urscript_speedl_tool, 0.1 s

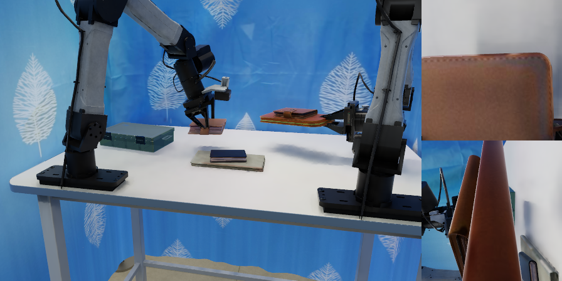R 307 217 928, -86 7 50, 6 100 -4, 13. L -7 241 994, 38 92 2, -21 11 -97, 69. Camera 320, 0 28 96, 100 0 0

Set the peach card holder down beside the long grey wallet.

speedl(in_tool([0.000, 0.000, 0.000, 0.00, 0.00, 0.00]), a=5) # right
rq_move(255) # right
speedl(in_tool([-0.056, -0.003, 0.083, -0.19, -0.10, -0.07]), a=5) # left
rq_move(128) # left
